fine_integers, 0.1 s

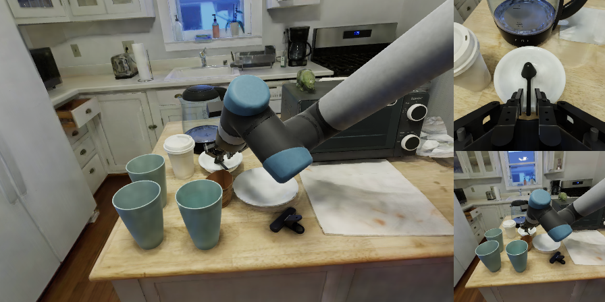R 771 118 81, 61 -25 -76, -38 -92 0, 17. Camera 302 466 409, 70 -53 -48, -63 -77 -6
77107,11824,8077,27723,-5517,10341,1725

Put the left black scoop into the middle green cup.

77122,11828,7870,27727,-5514,10317,1724
